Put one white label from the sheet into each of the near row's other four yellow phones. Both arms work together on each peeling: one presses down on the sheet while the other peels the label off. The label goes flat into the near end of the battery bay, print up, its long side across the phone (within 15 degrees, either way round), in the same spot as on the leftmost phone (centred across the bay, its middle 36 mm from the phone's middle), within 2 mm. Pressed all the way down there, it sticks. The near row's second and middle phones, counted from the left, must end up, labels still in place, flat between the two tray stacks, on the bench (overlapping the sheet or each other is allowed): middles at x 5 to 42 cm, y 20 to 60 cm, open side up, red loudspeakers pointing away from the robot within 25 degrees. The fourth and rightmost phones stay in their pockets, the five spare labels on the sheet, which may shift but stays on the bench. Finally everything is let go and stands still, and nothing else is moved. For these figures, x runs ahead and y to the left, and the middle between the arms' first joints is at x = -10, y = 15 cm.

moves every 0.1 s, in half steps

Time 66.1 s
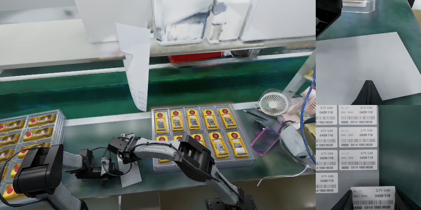C550 R464705341488591540595499531043 L451712318589544512514499401000

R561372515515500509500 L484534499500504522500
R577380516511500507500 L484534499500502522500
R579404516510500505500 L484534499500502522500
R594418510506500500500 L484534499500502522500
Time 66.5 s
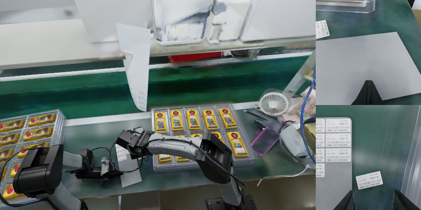C550 R475692342487589543595499530040 L451712318589544512514499401000

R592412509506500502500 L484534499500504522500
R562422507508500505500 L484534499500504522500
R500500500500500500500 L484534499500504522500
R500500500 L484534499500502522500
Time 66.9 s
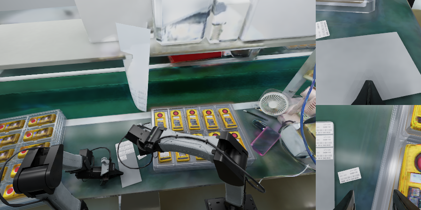C550 R484688343488589544596498529040 L451712318589544512514499401000

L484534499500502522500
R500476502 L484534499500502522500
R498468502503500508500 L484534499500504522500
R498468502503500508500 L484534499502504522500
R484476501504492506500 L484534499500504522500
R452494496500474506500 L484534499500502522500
